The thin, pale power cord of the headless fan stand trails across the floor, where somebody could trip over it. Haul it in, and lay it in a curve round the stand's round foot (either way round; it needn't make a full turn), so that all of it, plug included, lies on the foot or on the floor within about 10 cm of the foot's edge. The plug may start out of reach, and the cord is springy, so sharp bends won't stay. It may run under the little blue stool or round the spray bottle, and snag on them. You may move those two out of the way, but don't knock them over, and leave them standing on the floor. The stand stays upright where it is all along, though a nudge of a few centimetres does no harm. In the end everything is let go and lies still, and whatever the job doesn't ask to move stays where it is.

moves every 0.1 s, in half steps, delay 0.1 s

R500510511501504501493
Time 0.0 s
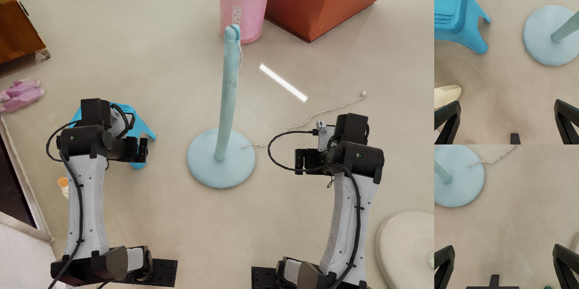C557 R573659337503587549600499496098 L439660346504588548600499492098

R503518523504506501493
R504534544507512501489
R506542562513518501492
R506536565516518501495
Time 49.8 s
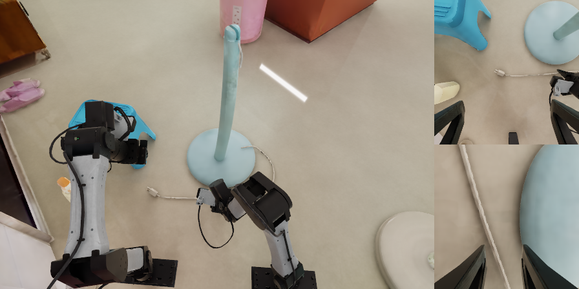C557 R501754354473578556521448583039 L440664346503589545600499496088

R510432484477512506500 L499522510506478500500
R530446482475518506509 L497530511506470500493
R548448480472526508509 L500546514506464500493
R547442484477528511505 L503550511504464501500
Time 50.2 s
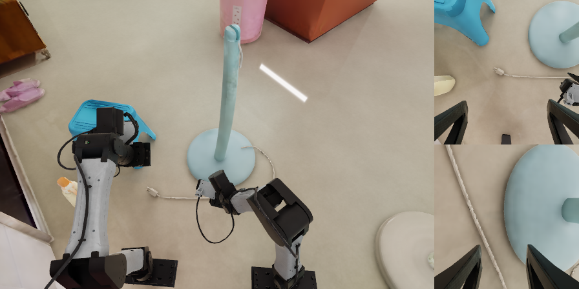C557 R503743353474581552528455585047 L441671346499590544600498506082

R547422493483532517508 L500554514504460501494
R548418494484536518508 L496552518507454501494
R545430494484532516505 L496546516507458501500
R548428494484534516509 L496550516507456501493
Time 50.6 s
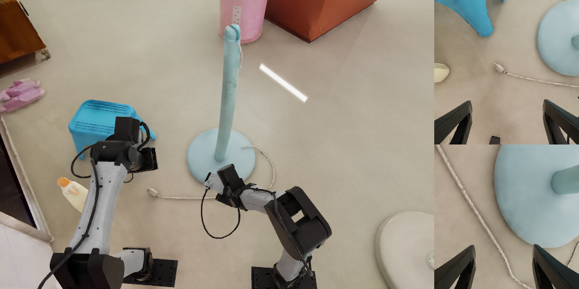C557 R512734352478584550544463582057 L443682347492591540597499522074

R551426492483536517508 L497554517508454500493
R547432490484532516500 L496552516507458501500
R548424492486534517508 L497556517504456501493
R551422489484536518508 L499560518504454501493
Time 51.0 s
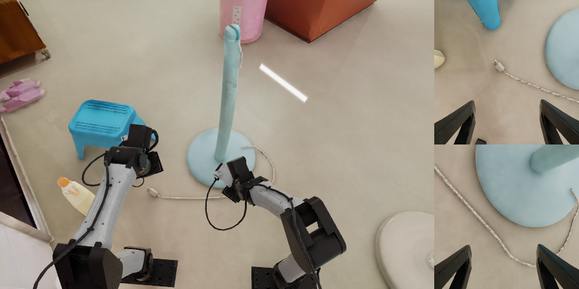C557 R520725353483586548561471574068 L444692348484591538591498542065

R545430489486532517505 L497558514503458503500
R551424489484534518509 L497564511503456503494
R552422484484536518509 L496564513503454503494
R547428484486532517505 L497558511503458503500
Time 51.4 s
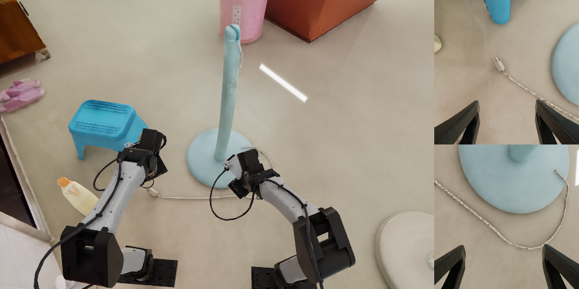C557 R528717353485588546573478565079 L445701350479592534583498556057

R548424483486534517508 L497564511503458503493
R550422479484534518508 L499566510503456503493
R545428480486532517505 L497560506501460504500
R550424479487534518509 L497564506501458504493
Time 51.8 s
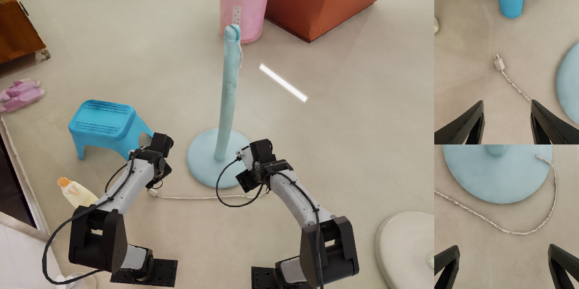C557 R536708354488589543584486552088 L446712351474592529571499570049

R550422476486534520508 L497568506501456504493
R545426477487532518500 L497562503501460504500
R538430476489528517500 L499570501500456506493
R530440473487524516500 L499576501500452506493
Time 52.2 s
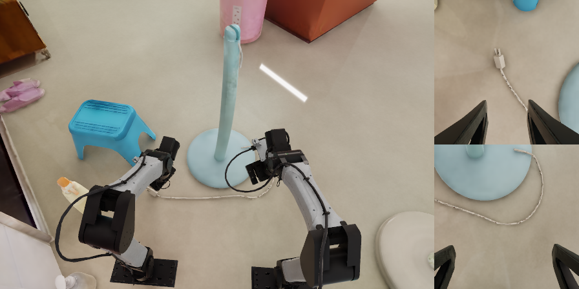C557 R546698354490591541593494535096 L447723353469593522555499583040

R521454473490518513500 L496560499500462506500
R510466476493512510500 L496560499500462506494
R500480477493506507500 L494552500501462504494
R497482480496502507500 L496558499497464506500
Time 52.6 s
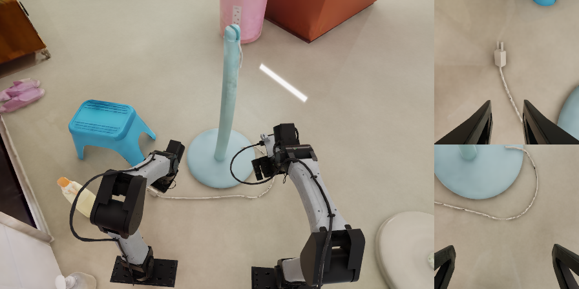C557 R549695353490592539596498529096 L448732354467593516541499591032

R497480489499502507500 L496540499499474507500
R497478492500502506500 L499528501500476506500
R497478492 L500520506503480506500
R499480493 L499524504500480506500
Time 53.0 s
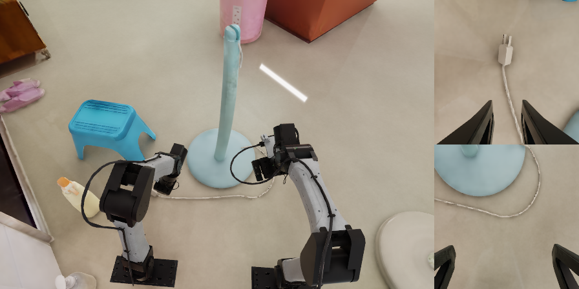C557 R548695352489592537596500529096 L448740354465593510528500596031

R500486494 L497526497497482506500
R500490494 L496522496497484506500
R500490497 L496514496497488506500
R500492500 L497514497497490506500
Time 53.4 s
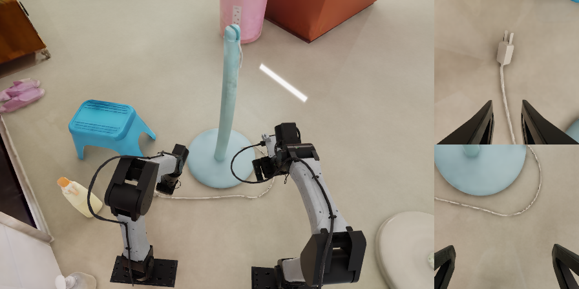C557 R548693351488592536596501528096 L449743355464593508520499598031

R500496500 L499516496497490506500
L497520494494490506500
L497516492494492506500
L497508492494494506500
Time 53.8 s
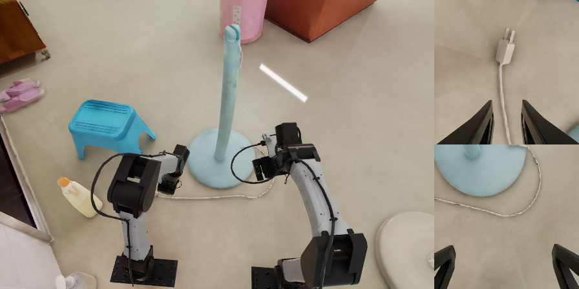C557 R548692351488592537596501528096 L449746356464593507516499599031

L497502492496496504500
L497502492494498506500
L496502490494498506500
L496502490494498506500
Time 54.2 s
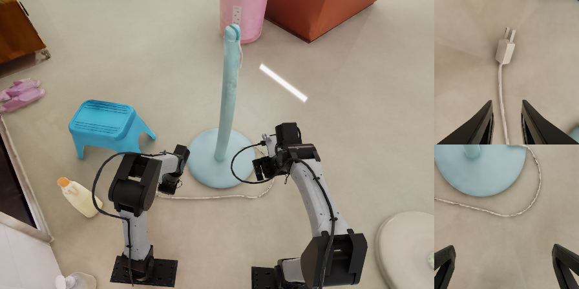C557 R548692351488592537596501528096 L449746356464593507514499599031

L493502487494500506500
L493502487494500506500
L493500490496500504500
L494500492
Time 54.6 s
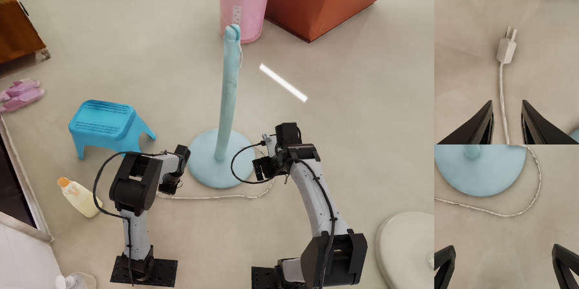C557 R548692351488592537596501528096 L449746355463593505514500599031

L496500496
hold
hold
hold
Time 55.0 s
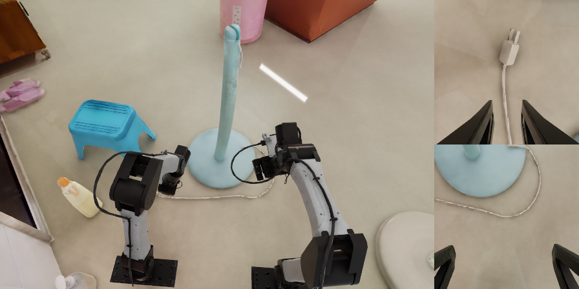C557 R548692351488592538596501528096 L448746355462592504514501599031

L500526497500500503494
L500550494500498506494
L499568493
L497570494
L497556503507498501500
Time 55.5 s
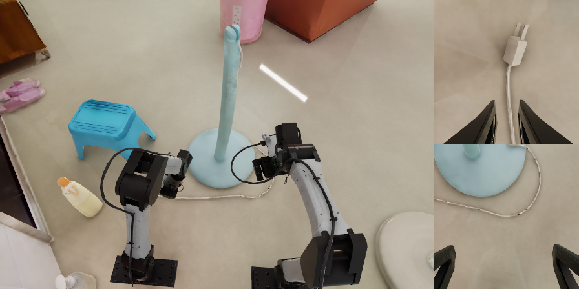C557 R548693351488592537596501528096 L448754353459591501514505599025

L499544510510498501500
L500536511508498500500
L500528508508498500500
L500524506506498500500
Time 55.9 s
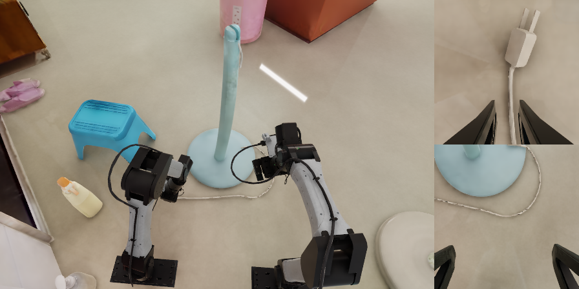C557 R548693351488592537596501528096 L448761353458591502513504599025

L499520504
L497522503
L497522503
L497522503
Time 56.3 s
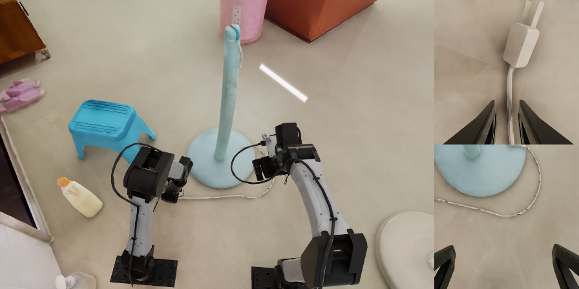C557 R548693351488592537596501528096 L447764353458591502512503599025

L497516503
L496512501
L496508501
L497508500
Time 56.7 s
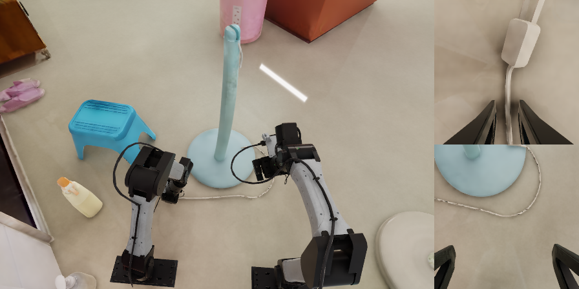C557 R548693351488592537596501528096 L447765353458591503512502599025

L499508499
L499508499
L499508499
L500508497
L500508497
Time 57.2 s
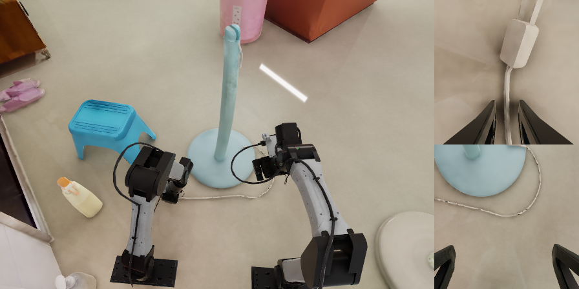C557 R548693351488592537596501528096 L447765354457590504513502599025

L500508497
L500508497
L500508497
L500508497
L500508497
L500510497500500497475
L500512497500500497475
L503512497499500496491
L503512497
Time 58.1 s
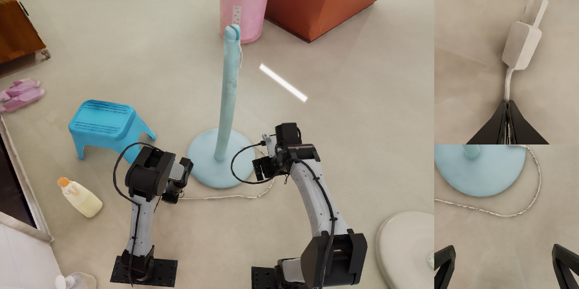C557 R548693351488592537596501528096 L447765354457590504513501599005

L503512497
L503512497
L503512497
L503512497
L503512497
L503512497
L503512497
L503512497
L503512497
L503512497
L503512497
L503512497
L503512497
L499496516
L496478533499502496496
L493466558500514497496
L490456578500524497496
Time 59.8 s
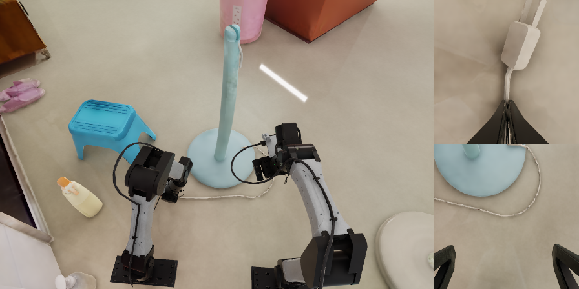C557 R548693351488592537596501528096 L446764356457590505513501599005

L493462558497522500496
L493472555496532501496
L493482555493542504496
L490486566494552506496
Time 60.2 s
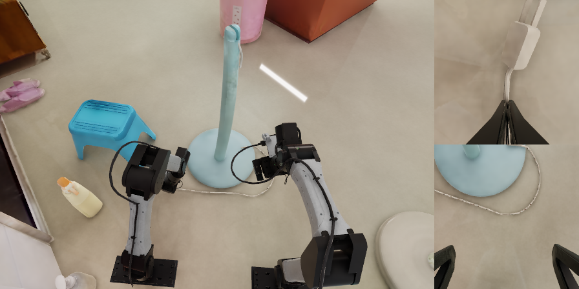C557 R548693351488592537596501528096 L446761365459591510524500597005

L489486582497556506496
L491486591500558506496
L496484595501560504496
L503484593504560504496
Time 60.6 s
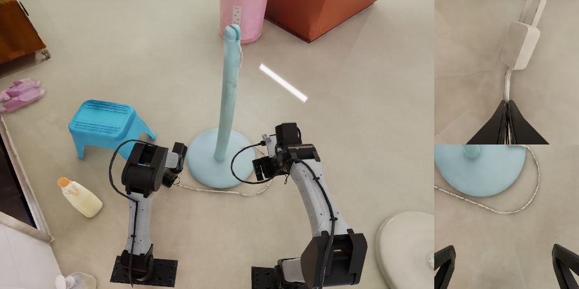C557 R548693351488592537596501528096 L444761374460590517546504588005

L510484592503560503496
L514484591503562503496
L517484593504562501496
L517482593506562503496
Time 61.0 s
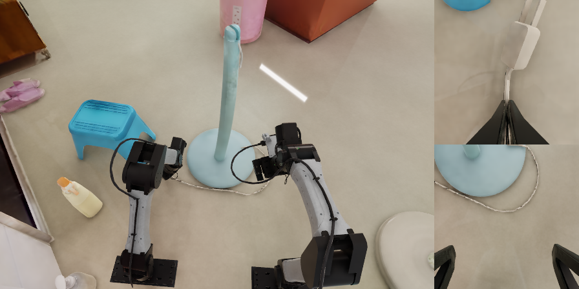C557 R548693351488592537596501528096 L445762384464590526569506572005

L518482592506560503496
L523480591507560501496
L527480589507560501496
L530480586507562501496
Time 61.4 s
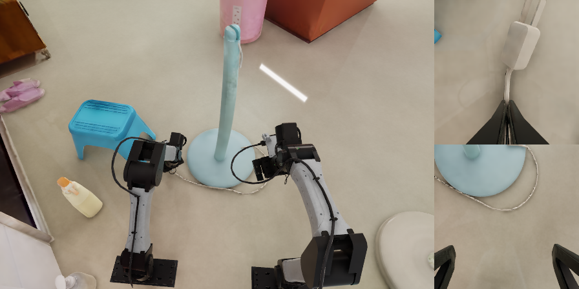C557 R548693351488592537596501528096 L447763394471590534585508551005

L531478588507562501496
L531478585507562501496
L532476583508562500496
L534476579508562500496
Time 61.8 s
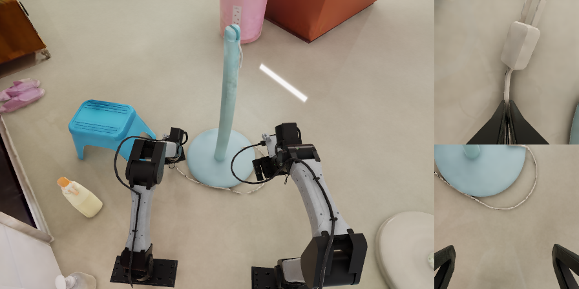C557 R548693351488592537596501528096 L451763403481590540596509526005

L538478575508562500496
L538478572507562501496
L540478568507562501496
L540478565506560500496
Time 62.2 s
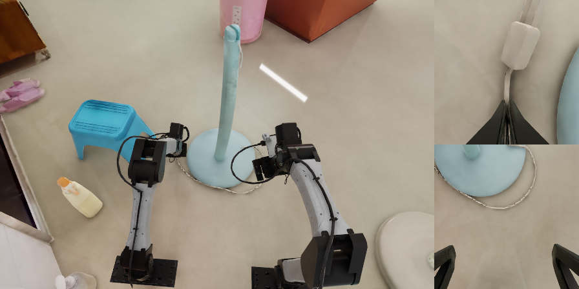C557 R548693351488592537596501528096 L455764412492589544600510499005

L540478562506558500496
L540484559506550500496
L540490554506542500496
L535492544504534499496
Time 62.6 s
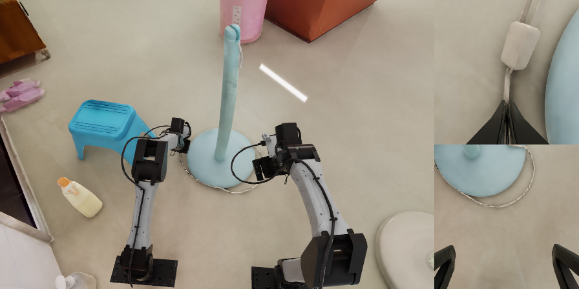C557 R548693351488592537596501528096 L460765419501589545596511475005

L533490538506526497496
L527490527504520496514
L521488518504514496506
L514486514504510496511
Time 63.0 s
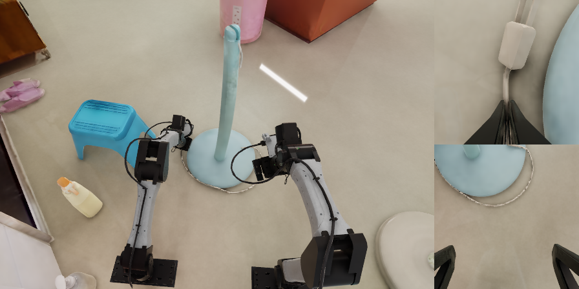C557 R548693351488592537596501528096 L462765424504589545593512466010

L511484511503508494500
L508474508503508494507
L508464506503508494500
L506438494503508494510
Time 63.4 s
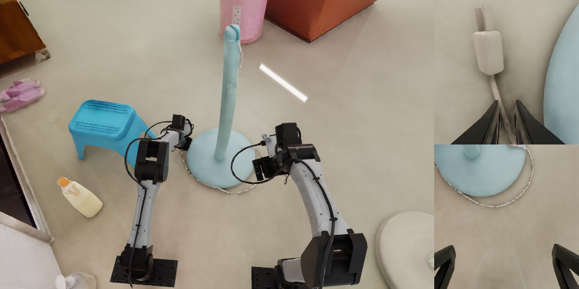C557 R548693351488592537596501528096 L461765424504589545593513465019

L501410484503508494509
L501376467503508492519
L500344469507506490514
L503354494516506490521
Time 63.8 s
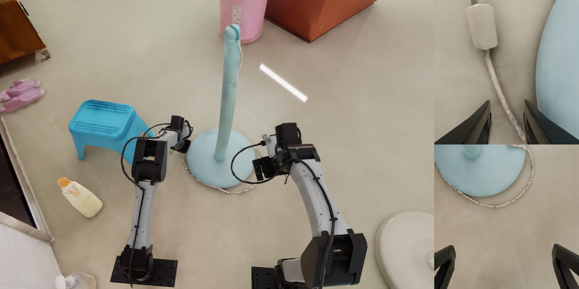C557 R548693351488592537596501528096 L460761416505592539592511463038

L508346489517504489514
L513350467516504487508
L516348439510504487514
L518332436511504486514
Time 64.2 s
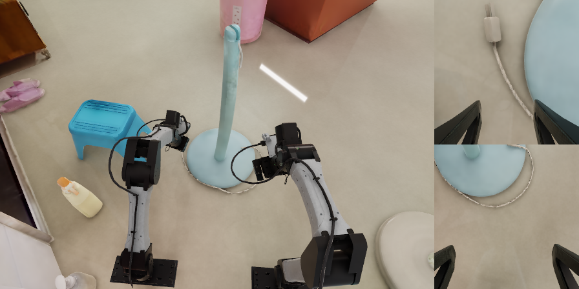C557 R548693351488592537596501528096 L460745409506591540593510463059

L518360467514504486521
L520364463514504486514
L520374446510502484507
L523366421504502484514
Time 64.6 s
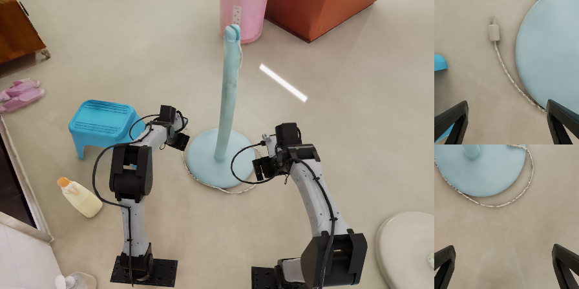C557 R548693351488592537596501528096 L460728401509590543593508463082

L521342419507502484514
L523370449511502486510
L525386449508504486500
L525406441503504486500
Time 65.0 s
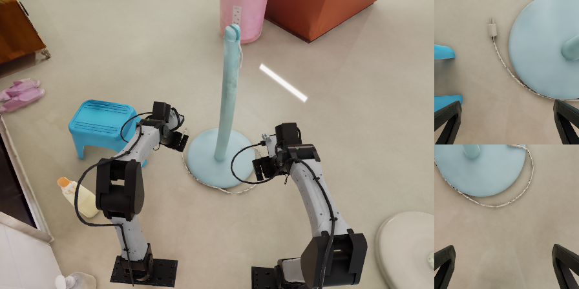C557 R548693351488592537596501528096 L460710391511588545593506464097

L524418442501504487500
L523416452504504487500
L523432472507504490500
L521450484507504490500
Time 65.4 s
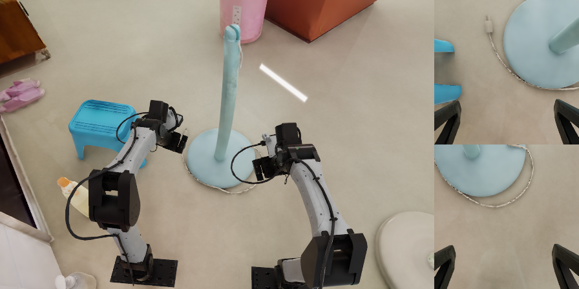C557 R548693351488592537596501528096 L461702383513589543593504464098

L521460493507504490500
L520458497510504490500
L520458500510504490500
L518458501510504490500
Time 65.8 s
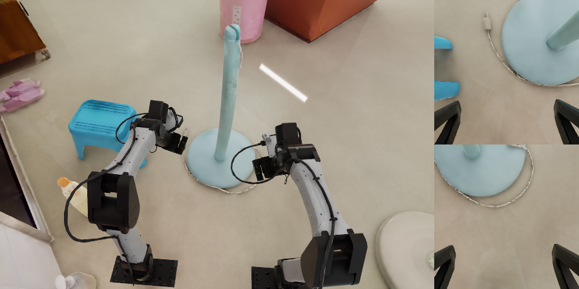C557 R548693351488592537596501528096 L461702382514590542593503464098

L516460501510504493500
L511466503508502494500
L507478504507502496500
L503488506
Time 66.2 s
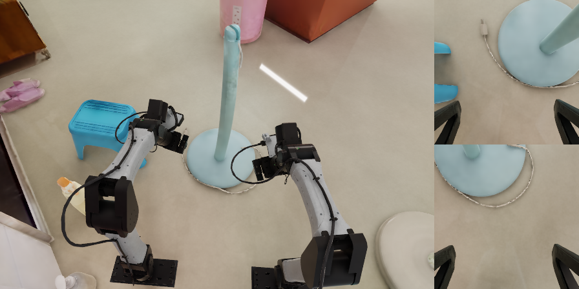C557 R548693351488592537596501528096 L463698381517588544593501463098

L500494506
L499496507
L497498506
L499500504
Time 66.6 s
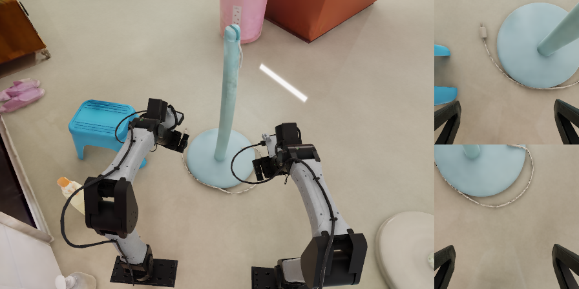C557 R548693351488592537596501528096 L464697381518587545593500462098

L497502503
L497502503
L499502504
L499502504
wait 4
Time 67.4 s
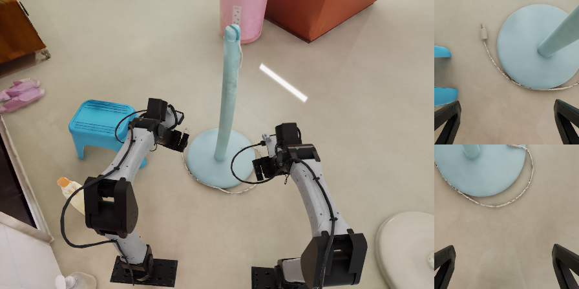C557 R548693351488592537596501528096 L464697382519587546593500462098

hold
hold
hold
hold
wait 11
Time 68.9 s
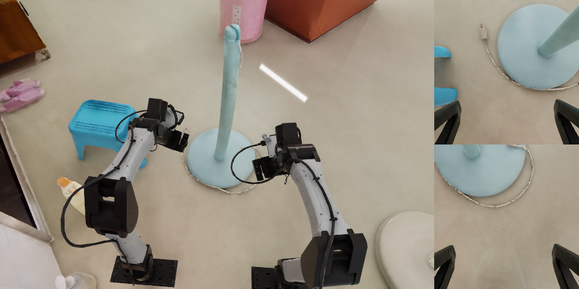C557 R548693351488592537596501528096 L464697382519587546593500462098

hold
hold
hold
hold
